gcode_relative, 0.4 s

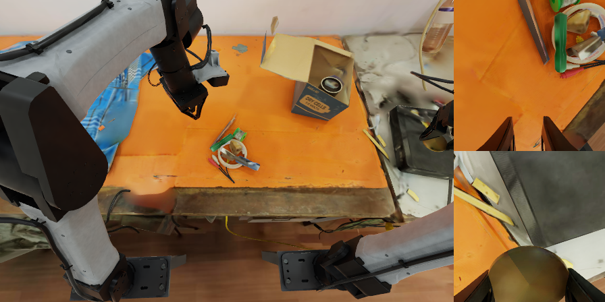R 267 -512 131, 2 -2 -100, -54 -84 1, 53. L 357 67 141, -8 -14 -99, -83 -53 14, 22. Camera 57 3 567, 41 -3 -91, -4 -100 2

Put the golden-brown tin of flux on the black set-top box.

T1 G91 G1 X1.1 Y-29.2 Z-21.9 A0.0 B0.2 C-7.7 S11.4
T2 G91 G1 X-9.9 Y-37.3 Z-6.9 A0.7 B1.5 C-1.2 S27.2
